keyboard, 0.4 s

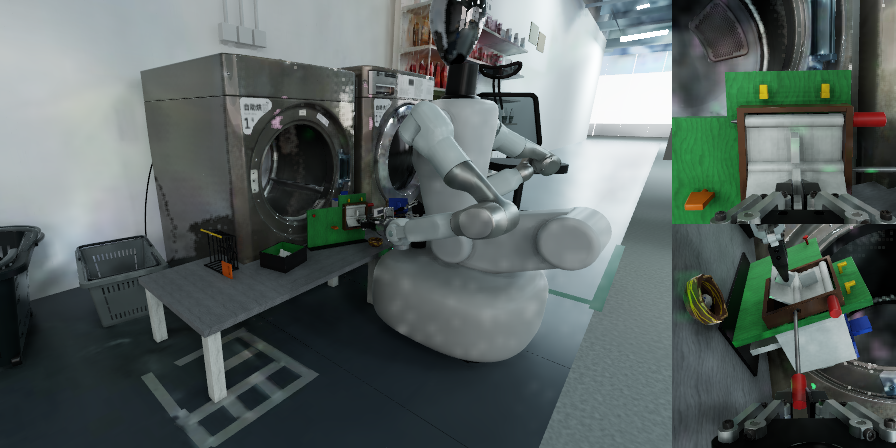R 264 404 1506, -97 20 14, -15 -93 32, 14. L 98 408 1400, -43 12 90, 90 0 43, 8. Camera 758, 0 29 96, 100 -1 0

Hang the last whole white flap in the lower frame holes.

R> x14 L> f1 x8
